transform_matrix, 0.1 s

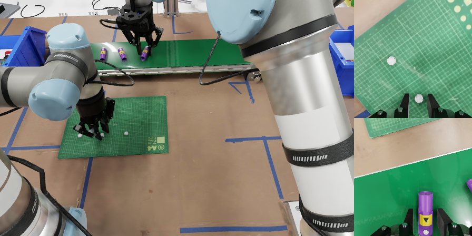R 631 94 85, 0 0 -100, 23 97 0, 33. L 342 216 18, 0 0 -100, 82 -57 0, 26. Camera -131 18 631, 65 -2 -76, -5 -100 -1
right matrix: -0.973 0.231 0.001 0.631 0.231 0.973 -0.003 0.094 -0.001 -0.003 -1.000 0.085; gripper: 0.033
left matrix: 0.571 0.821 0.000 0.342 0.821 -0.571 0.002 0.216 0.002 -0.002 -1.000 0.018; gripper: 0.026

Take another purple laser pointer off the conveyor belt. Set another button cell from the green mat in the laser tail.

right matrix: -0.973 0.231 0.002 0.632 0.231 0.973 -0.002 0.095 -0.002 -0.002 -1.000 0.087; gripper: 0.000
left matrix: 0.571 0.821 0.000 0.342 0.821 -0.571 0.002 0.216 0.002 -0.001 -1.000 0.018; gripper: 0.000
